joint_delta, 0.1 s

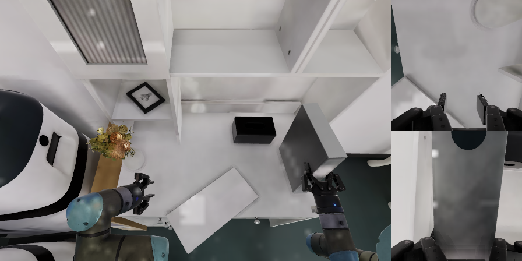R joints 66 -56 141 -269 -67 -3, 561 -291 257, 100 0 5, 1 100 -8, 60. L joints 87 -98 128 -146 -106 88, 481 346 213, 40 -28 -87, 91 0 42, 45. Camera 303 175 951, 51 0 -86, 0 -100 0

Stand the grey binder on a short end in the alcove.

R475520496490528548460 L500500500500500500499
